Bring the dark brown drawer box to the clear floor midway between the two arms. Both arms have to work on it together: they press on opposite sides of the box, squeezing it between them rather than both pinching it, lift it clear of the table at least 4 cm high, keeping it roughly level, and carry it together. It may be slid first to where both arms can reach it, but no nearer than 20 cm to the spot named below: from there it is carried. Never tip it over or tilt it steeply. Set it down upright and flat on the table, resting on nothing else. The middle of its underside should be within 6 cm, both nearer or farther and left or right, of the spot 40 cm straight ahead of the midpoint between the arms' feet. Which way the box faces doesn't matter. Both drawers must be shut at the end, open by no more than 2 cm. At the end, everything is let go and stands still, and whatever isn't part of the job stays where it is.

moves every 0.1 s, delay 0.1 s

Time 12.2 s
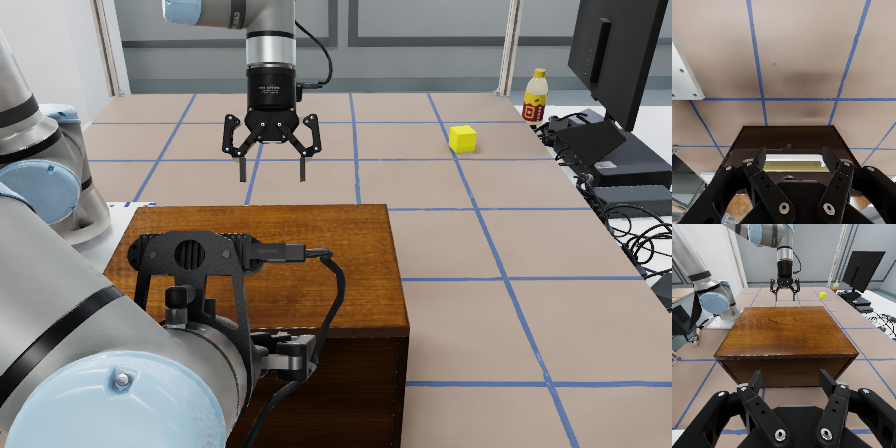C532 R477597357498557582600501502088 L476614462501591458600500502088

R500493498 L500493502
R500497499 L500496501
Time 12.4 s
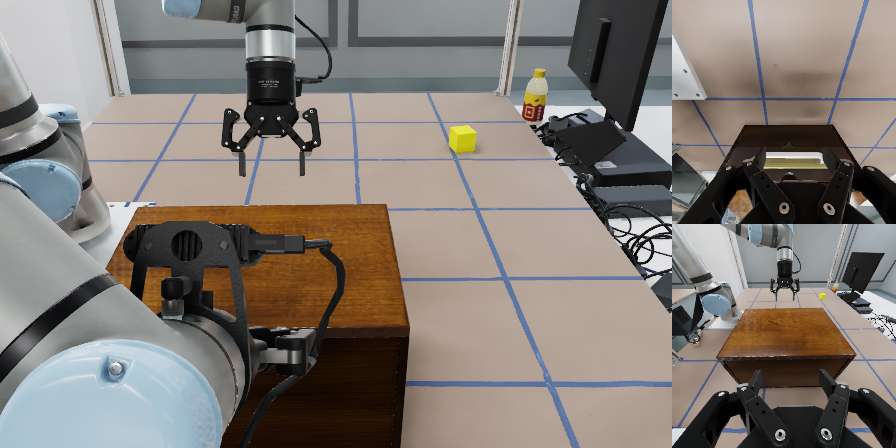C532 R477594356498557582600501502088 L476612463501591458600500502088

L500498501
hold
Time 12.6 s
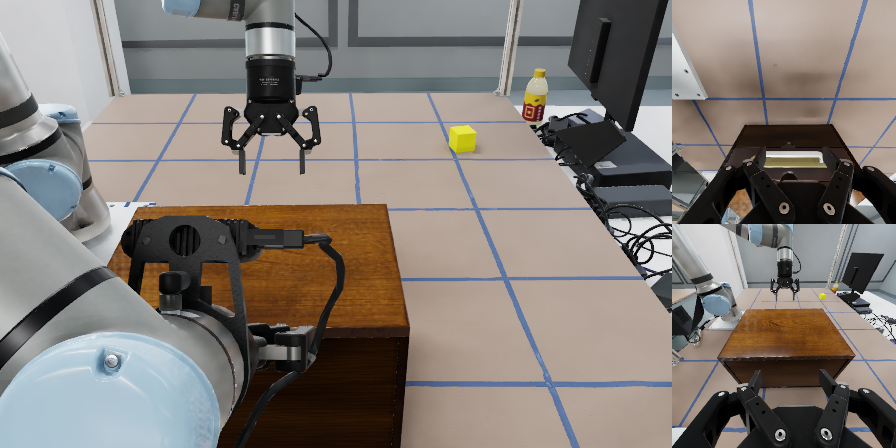C532 R477594356498557582600501502088 L476611463501591458600500502088

hold
hold
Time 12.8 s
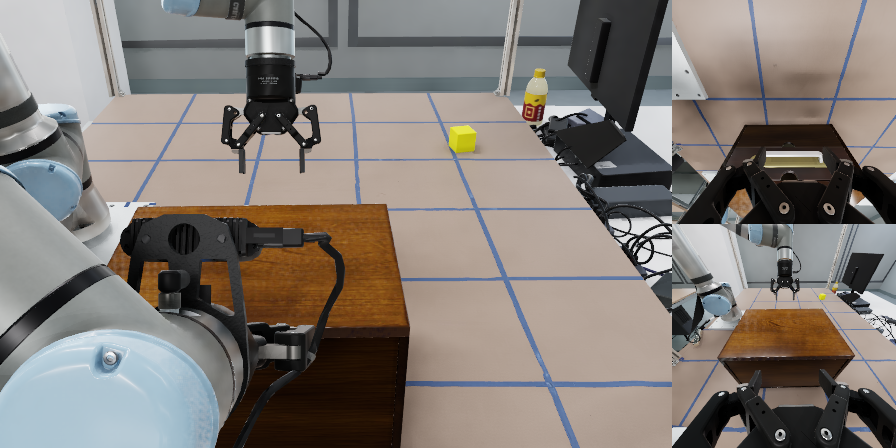C532 R477593356498557582600501502088 L476611463501591458600500502088

hold
hold
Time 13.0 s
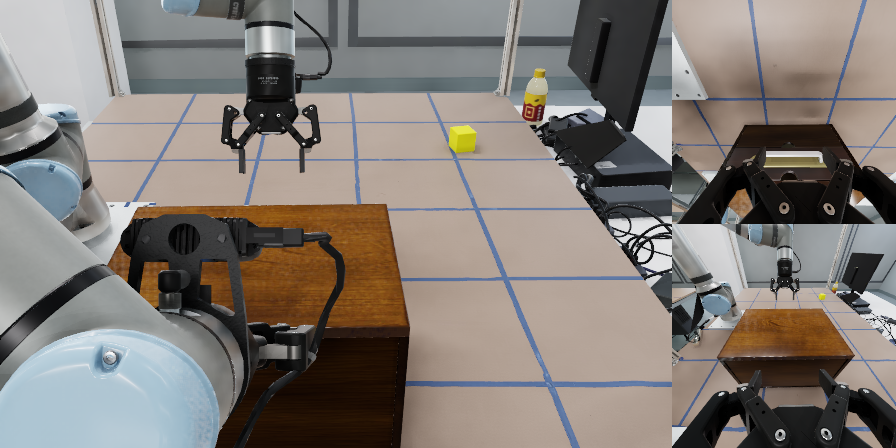C532 R477593356498558582600500502088 L476611463501591458600500502088

hold
hold
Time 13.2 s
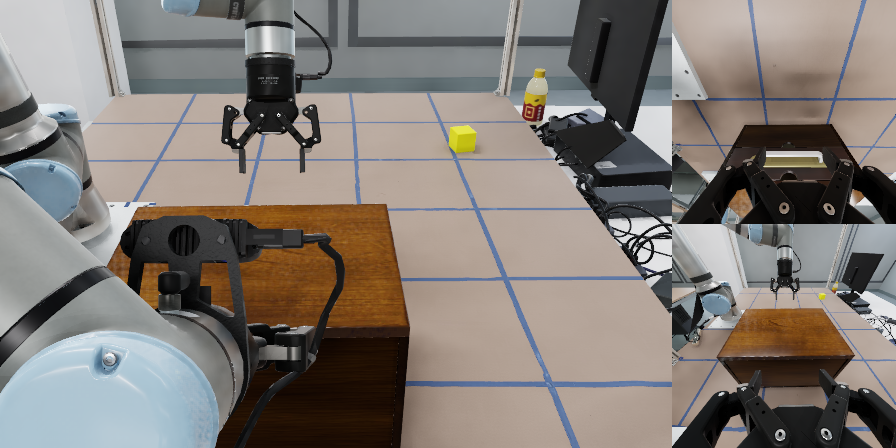C532 R477594356498558582600500502088 L476611463502591458600499502088

hold
hold
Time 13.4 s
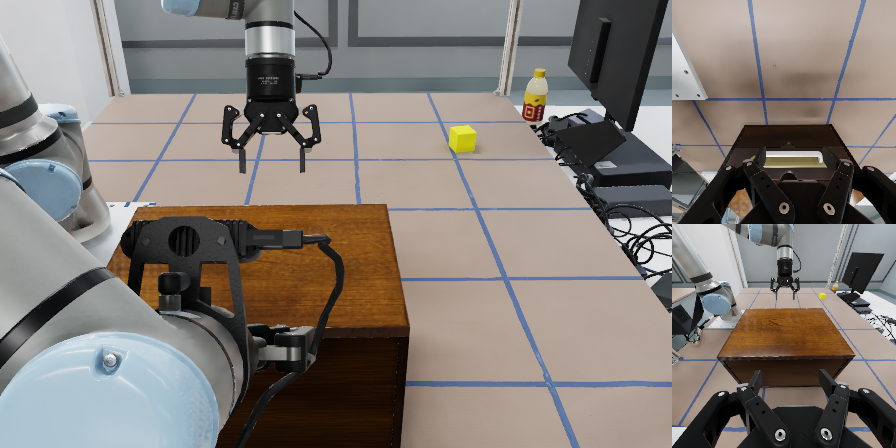C532 R477594356498558582600500502088 L476611463502591458600499502088

hold
hold
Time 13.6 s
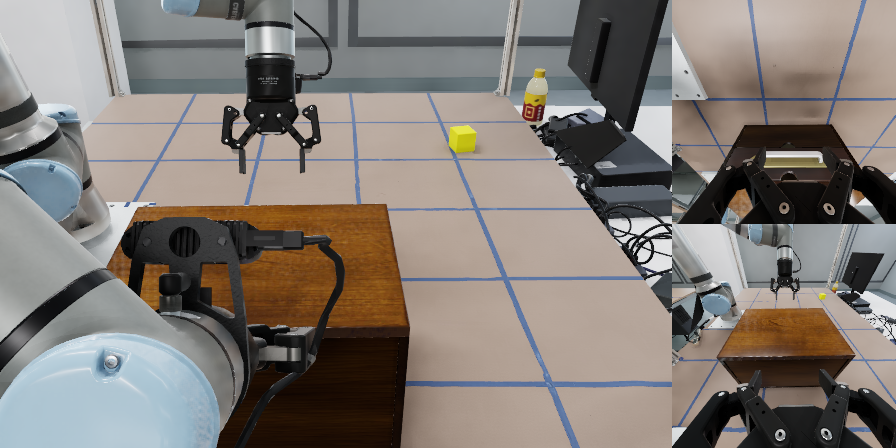C532 R477594356498558582600501502088 L476611463502591458600499502088

hold
hold
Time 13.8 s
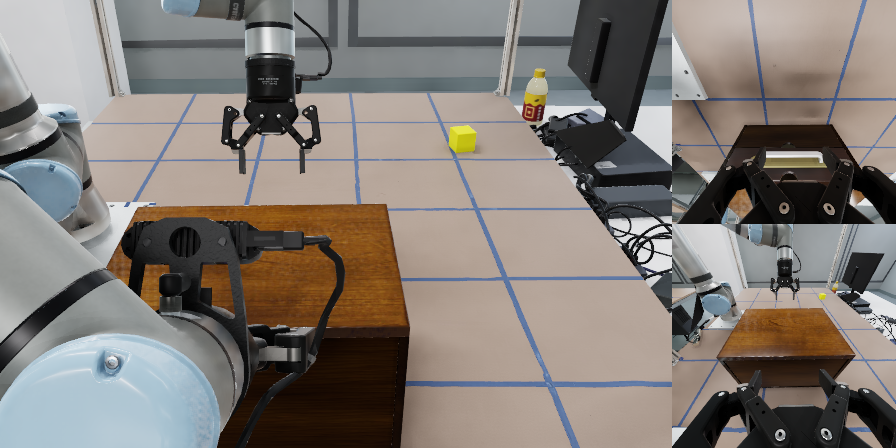C532 R477594356498557582600501502088 L476611463501591458600499502088

hold
hold
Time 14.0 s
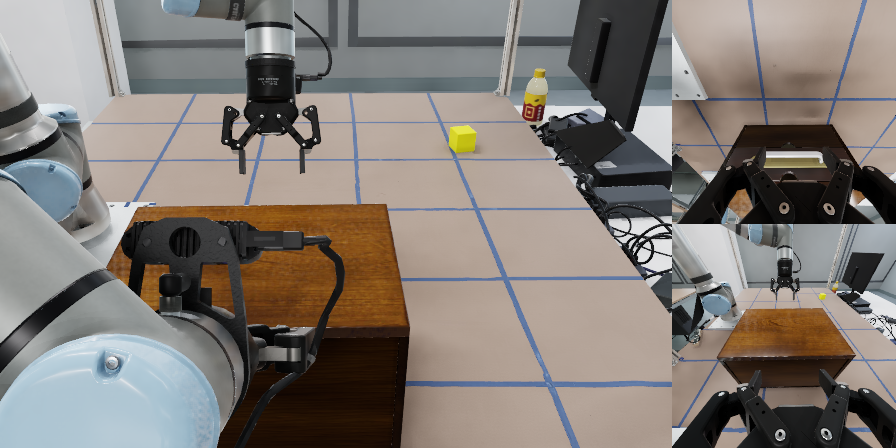C532 R476594356498557582600501502088 L476611463501591458600500502088

hold
hold
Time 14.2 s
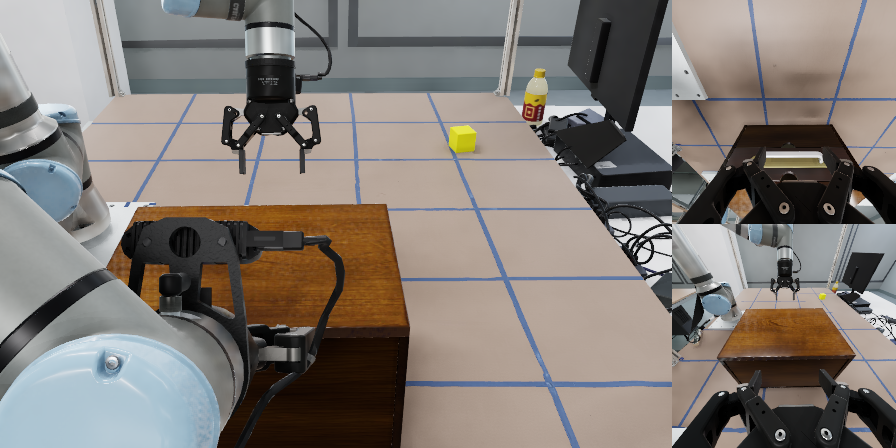C532 R476594356498557582600501502088 L476611463501591458600500502088

hold
hold
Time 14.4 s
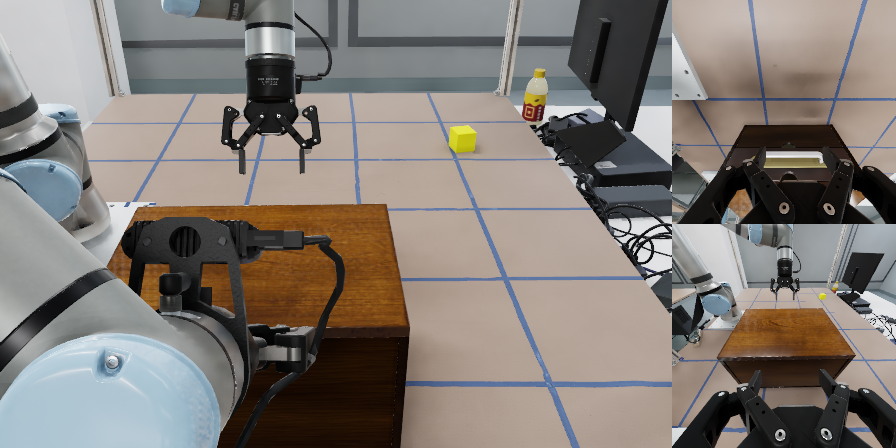C532 R477594356498557582600501502088 L476611463501591458600500502088

done
